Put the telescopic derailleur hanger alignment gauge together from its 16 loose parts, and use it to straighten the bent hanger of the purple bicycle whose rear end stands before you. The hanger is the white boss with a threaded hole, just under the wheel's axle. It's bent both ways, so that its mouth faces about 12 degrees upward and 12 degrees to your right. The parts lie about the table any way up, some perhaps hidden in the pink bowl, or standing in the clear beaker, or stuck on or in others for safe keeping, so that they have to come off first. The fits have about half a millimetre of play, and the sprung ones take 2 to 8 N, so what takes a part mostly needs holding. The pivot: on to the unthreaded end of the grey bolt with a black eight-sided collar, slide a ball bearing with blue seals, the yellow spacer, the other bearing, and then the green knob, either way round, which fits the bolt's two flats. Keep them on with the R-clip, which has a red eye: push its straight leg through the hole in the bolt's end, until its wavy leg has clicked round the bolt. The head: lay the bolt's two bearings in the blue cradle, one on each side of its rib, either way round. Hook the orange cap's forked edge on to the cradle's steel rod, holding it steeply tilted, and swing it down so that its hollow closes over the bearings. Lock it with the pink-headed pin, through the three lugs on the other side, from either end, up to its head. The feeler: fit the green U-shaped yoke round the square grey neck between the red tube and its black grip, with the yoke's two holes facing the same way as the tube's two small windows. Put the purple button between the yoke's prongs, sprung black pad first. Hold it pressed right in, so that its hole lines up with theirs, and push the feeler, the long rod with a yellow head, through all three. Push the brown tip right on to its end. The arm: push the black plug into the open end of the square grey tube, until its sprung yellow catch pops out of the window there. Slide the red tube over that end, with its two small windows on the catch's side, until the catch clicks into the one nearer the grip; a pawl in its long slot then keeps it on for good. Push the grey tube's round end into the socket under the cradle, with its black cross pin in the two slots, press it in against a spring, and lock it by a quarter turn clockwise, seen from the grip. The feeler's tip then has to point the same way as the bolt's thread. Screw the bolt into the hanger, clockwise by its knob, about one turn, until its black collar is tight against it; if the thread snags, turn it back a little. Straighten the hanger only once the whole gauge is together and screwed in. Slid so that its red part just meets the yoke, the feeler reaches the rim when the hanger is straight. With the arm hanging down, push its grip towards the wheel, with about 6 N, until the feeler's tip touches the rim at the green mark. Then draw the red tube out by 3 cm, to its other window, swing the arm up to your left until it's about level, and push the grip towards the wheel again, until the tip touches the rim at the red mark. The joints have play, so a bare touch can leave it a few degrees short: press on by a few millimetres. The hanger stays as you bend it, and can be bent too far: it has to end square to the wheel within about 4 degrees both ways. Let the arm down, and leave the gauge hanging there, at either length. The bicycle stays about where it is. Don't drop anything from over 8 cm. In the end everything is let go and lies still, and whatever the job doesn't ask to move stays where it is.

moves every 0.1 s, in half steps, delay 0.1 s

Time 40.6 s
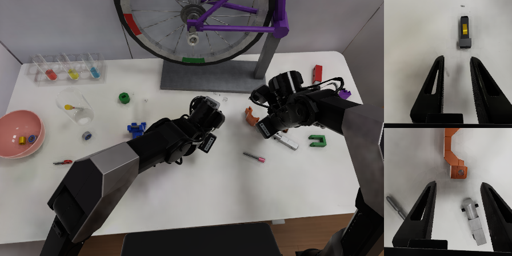C565 R555664330490595529580491559051 L504663324519585549582513445032

R480506509485440449516 L371456511499546558505
R476512509483438447522 L371454509497546558507
R474514509483440447515 L371456507497546560505
R473514511483440447521 L371458507499548560507
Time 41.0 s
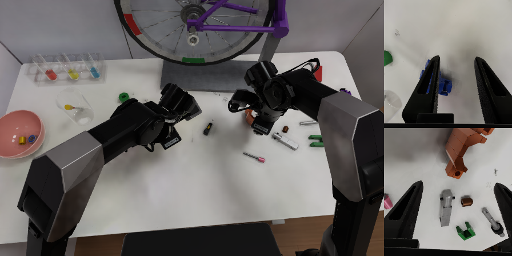C565 R553661332515597521543474586080 L479656326497589545545541421041

R473516511483438447514 L371460507497548558505
R474516509483438445507 L370460505497546560500
R474514509485440445500 L370462505499546560500
R474514509485440447500 L372462503499548558500
